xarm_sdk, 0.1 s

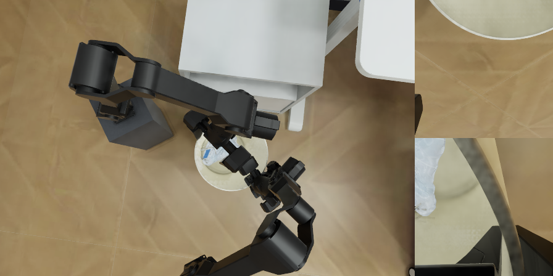R 250 -123 -179, -21 18 -96, 9 -98 -20, 5. L 175 29 34, -35 -19 -92, 28 -95 9, 86. Camera 155 -6 749, 4 9 -100, 89 -46 -1
right.set_servo_cartesian([249.9, -122.6, -178.8, -168.1, 10.9, 7.7])
right.set_gripper_position(51)
left.set_servo_cartesian([174.7, 28.9, 33.7, 174.2, 22.9, 14.2])
left.set_gripper_position(849)

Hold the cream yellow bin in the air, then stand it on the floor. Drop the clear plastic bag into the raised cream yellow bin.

right.set_servo_cartesian([246.7, -123.4, -194.6, -168.2, 10.8, 7.6])
right.set_gripper_position(0)
left.set_gripper_position(850)
